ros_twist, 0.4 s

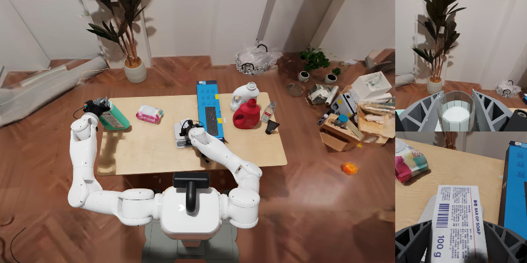R 558 31 101, 68 28 -68, 38 -92 0, 58. L 613 504 316, 97 -9 -24, -4 -98 20, 34. Camera -179 -6 1351, 50 -2 -87, 0 -100 2

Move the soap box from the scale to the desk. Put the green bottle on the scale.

right_twist: {linear: {x: -0.115, y: -0.237, z: 0.002}, angular: {x: -0.01, y: 0.00, z: -0.32}}
right_gripper: {position: 0.018}
left_twist: {linear: {x: -0.004, y: -0.057, z: 0.044}, angular: {x: -0.01, y: 0.01, z: 0.03}}
left_gripper: {position: 0.000}
